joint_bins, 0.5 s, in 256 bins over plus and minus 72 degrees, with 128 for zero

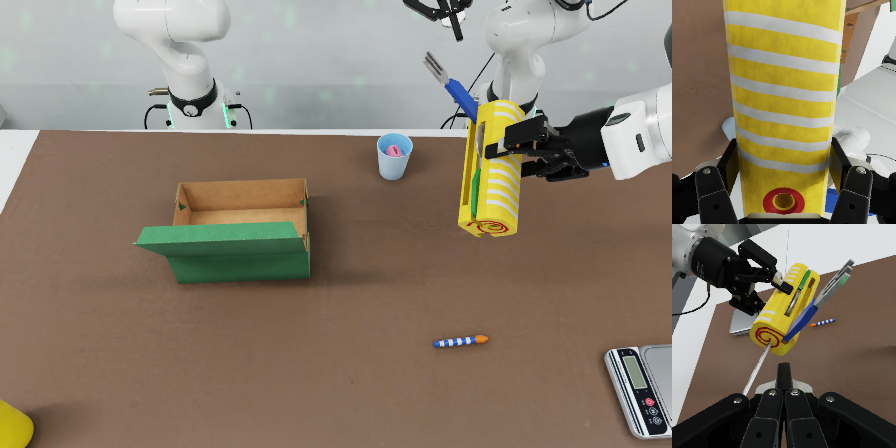R joints -3 -23 57 -112 -14 143 75, 356 144 427, 71 33 -63, 7 -91 -40, 0. L joints 18 10 -25 -90 -40 81 -1, 527 207 326, -32 -68 -66, 9 -71 69, 69. Camera 1064 -33 896, -59 -1 -81, -1 100 0

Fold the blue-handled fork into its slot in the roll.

143 137 117 129 111 127 56 1 128 128 128 128 128 128 128 84
